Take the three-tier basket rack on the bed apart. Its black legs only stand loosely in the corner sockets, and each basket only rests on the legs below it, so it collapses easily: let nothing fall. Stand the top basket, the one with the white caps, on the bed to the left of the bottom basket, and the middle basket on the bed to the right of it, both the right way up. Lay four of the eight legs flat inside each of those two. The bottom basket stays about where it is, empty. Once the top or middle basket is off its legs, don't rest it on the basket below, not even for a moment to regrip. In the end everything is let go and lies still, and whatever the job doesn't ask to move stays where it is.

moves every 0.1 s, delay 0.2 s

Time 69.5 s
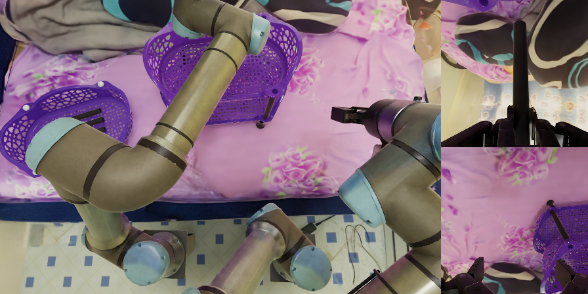C575 R578651313504587549400501506087 L512638430537554575408511537020

L421476507484485496490
L421476500485485495490
L423477493485485495490
L428479487486486495490
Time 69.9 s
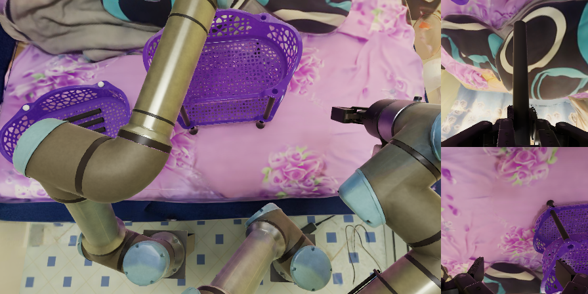C575 R578651313504587549400501506087 L484628434526567569404521516020

L435482483487487496490
L444485482489488496490
L454488483491490496490
L466492486494492497490
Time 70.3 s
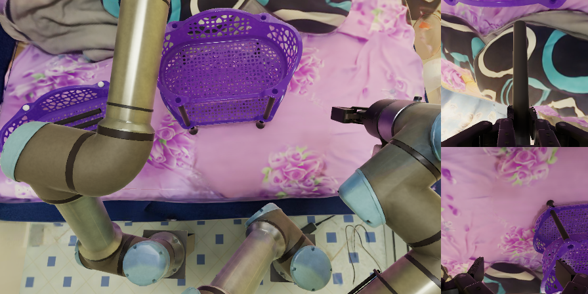C575 R578651313504587549400501506087 L458619429519577561404528495020

L479496491496495499490
L491500496
L497499499
L500503501
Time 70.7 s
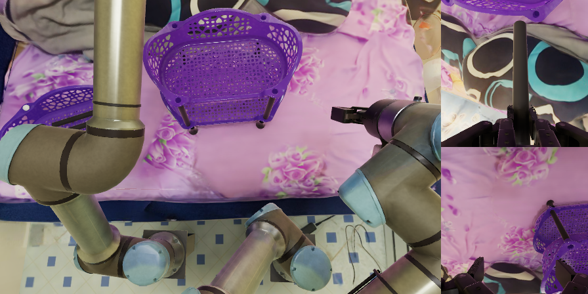C575 R578651313504587549400501506087 L447616425516581556406530484020

hold
hold
L500502501
L500502501
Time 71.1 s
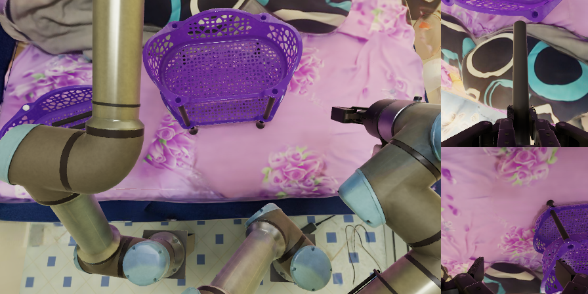C575 R578651313504587549400501506087 L446616424516581556406530484020

L500502501
L500502501
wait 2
L494507501499499499490
L474526501495494497490
L445554498489486494490
L415581491482478492490
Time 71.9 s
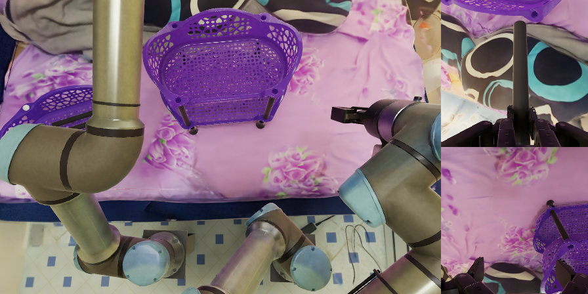C575 R578651313504587549400501506087 L445618425516582555406530483020

L393604478478472489490
L426571481485481493490
L418583468483477491490
L404597447480470489490
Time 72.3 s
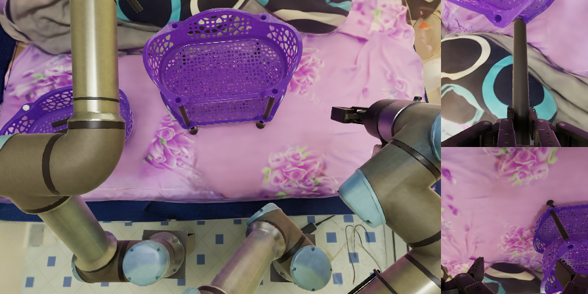C575 R578651313504587549400501506087 L415648421512591540418532452020

L414587451482473490490
L421588437482472489490
L418595415479468486490
L427586422481471488490
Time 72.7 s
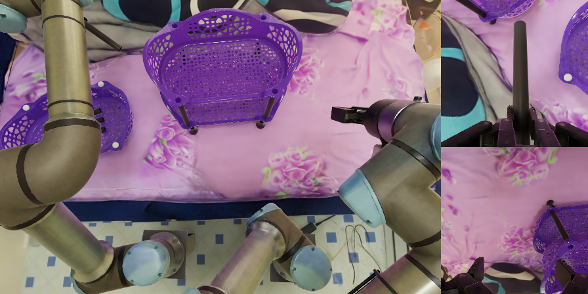C575 R578651313504587549400501506087 L385679405513596523442526423020

L442578415482472488490
L449582399481468487490
L455571409483472489490
L472560415485475490490
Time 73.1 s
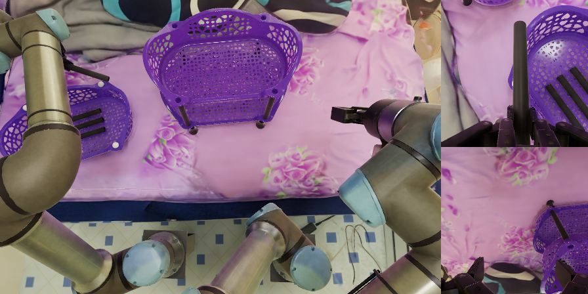C575 R578651313504587549400501506087 L360710375522597506479511403020

L481556412485475489490
L481567389482469486490
L493547417486476489490
L499528449491486493490
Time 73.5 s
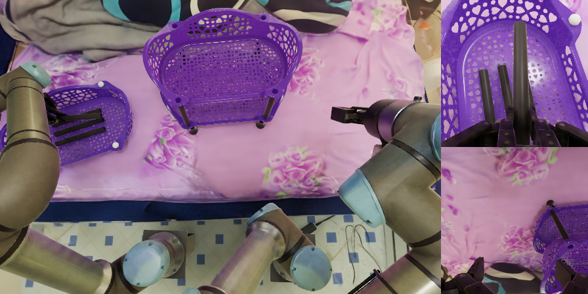C575 R578651313504587549400501506087 L347735339537593495515489402020

L501511478496494497490
L501502495
hold
hold
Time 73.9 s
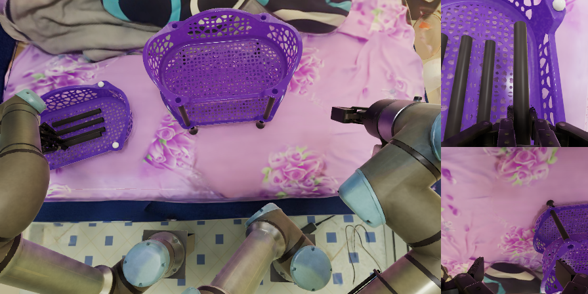C575 R578651313504587549400501506087 L346745321545589493530477407020

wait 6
L500506500
L500512500
L500517500
L500518500
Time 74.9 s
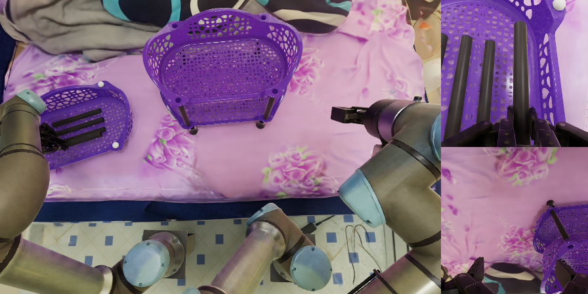C575 R578651313504587549400501506087 L346746321545589493530478407020

L500518500
L500519500
L501519499
L501518499
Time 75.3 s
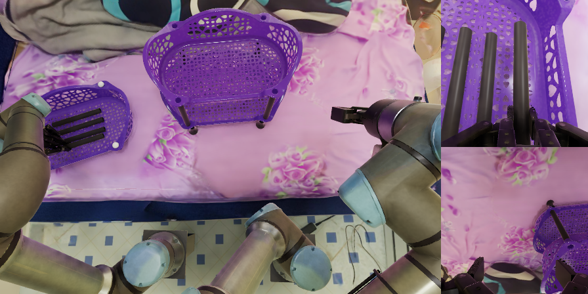C575 R578651313504587549400501506087 L346751321545589493530478407020

L501511499
L500506500
L500502500500500500514
L500503500500500500513
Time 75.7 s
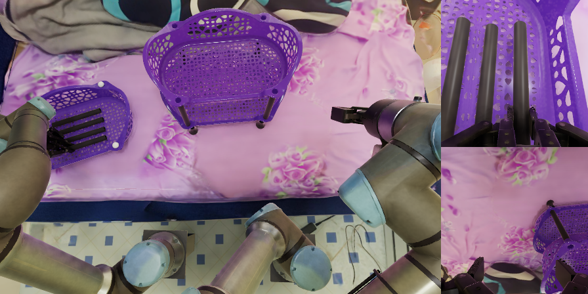C575 R578651313504587549400501506087 L346756321545589493530478407020

L500502500500500500513
L500501500500500500506
hold
hold
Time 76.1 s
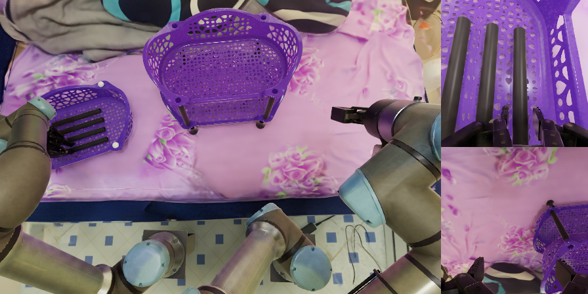C575 R578651313504587549400501506087 L346756321545589493530478407033

L501495499499500500523
L501489499499500500523
L500483500500500500521
L499482501501500500509
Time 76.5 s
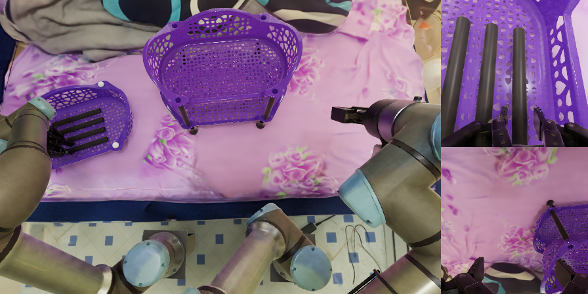C575 R578651313504587549400501506087 L347756321545589493530477407041

L499482501
L499483500
L500483501
L500484500
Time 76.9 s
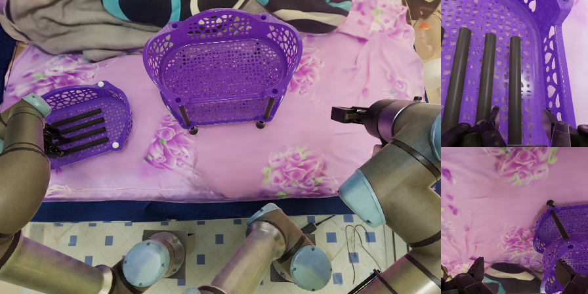C575 R578651313504587549400501506087 L347750321545589493531478407057

L500490500
L499495500
L499499501
hold
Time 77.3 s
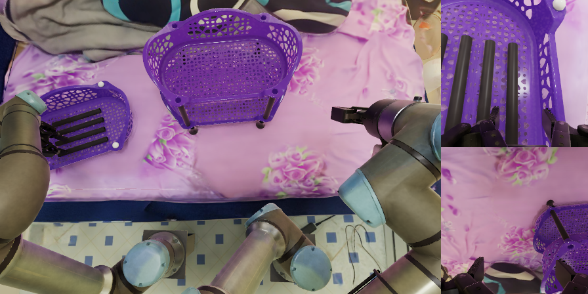C575 R578651313504587549400501506087 L347745321545589493531478407057

hold
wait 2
L497492501
L488471505
L478442508
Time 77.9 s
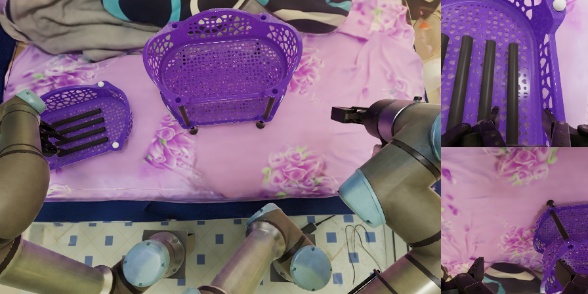C575 R578651313504587549400501506087 L346745321545589494531478407057

L472418508
L475409503
L481417498
L489442496
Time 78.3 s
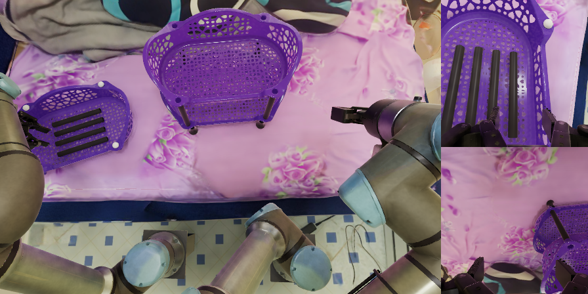C575 R578651313504587549400501506087 L339723324545589493530478407057

L495473497
L499493499
hold
hold
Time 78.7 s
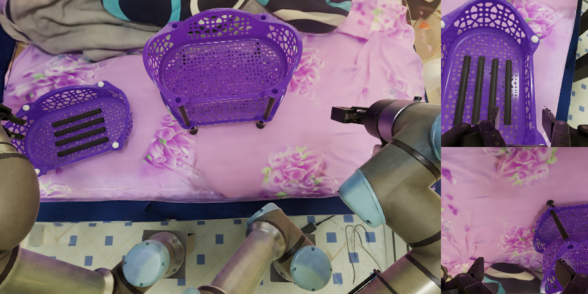C575 R578651313504587549400501506087 L335705323545589493530478407057

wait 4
R498500502499498499500
R493502507498492498500
R486503516496484496500
R477506524494476494500
R468509532492469491500
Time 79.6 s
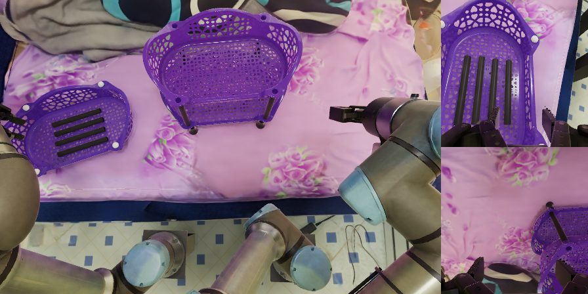C575 R577651314502588548400503500087 L335705323545589493530478407057

R457513537491462489500
R447517542490457488500
R436521543491454487500
R426526542491453486500
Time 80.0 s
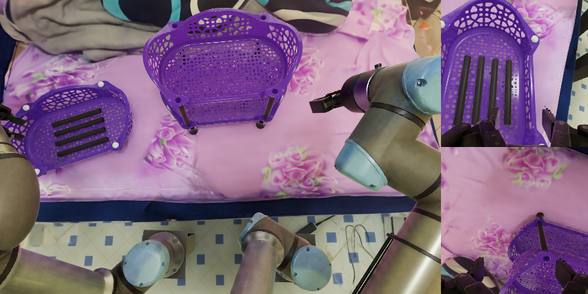C575 R564655326495592538409512459087 L335705323545589493530478407057

R418529538492453486500
R413531532493454486500
R412532525494456487500
R416531516495461489500
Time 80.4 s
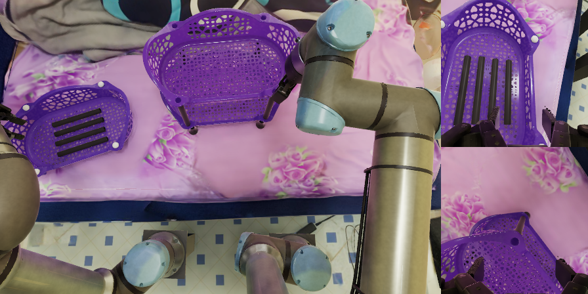C575 R537664341493597523451517415087 L335705323545589493530478407057

R427527510496467491500
R443521504498475493500
R464514502499484495500
R484506501500493498500
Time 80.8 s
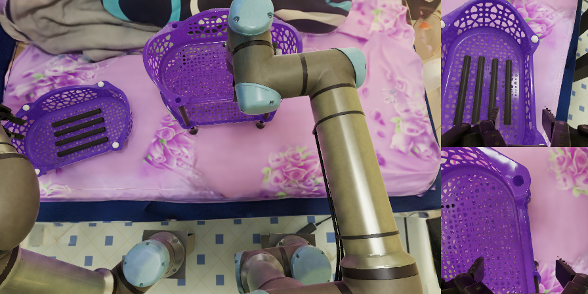C575 R508675347497599515498514401087 L335705323545589493530478407057

R496501501
hold
hold
hold
